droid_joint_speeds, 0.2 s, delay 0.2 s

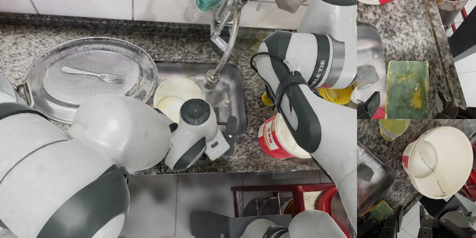R joints -66 -25 67 -132 13 102 34, 389 -293 384, -32 -16 -93, -64 -69 34, 30. L joints -8 28 -38 -139 1 171 59, 325 -130 167, -7 -33 -94, -98 21 0, 86. Camera 181 123 1084, 24 -16 -96, -4 -99 16

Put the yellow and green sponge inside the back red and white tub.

[0.00, 0.00, 0.00, 0.00, 0.00, 0.00, 0.00, 0.66, -0.07, 0.07, 0.07, 0.02, 0.02, 0.06, 0.00, 0.04]
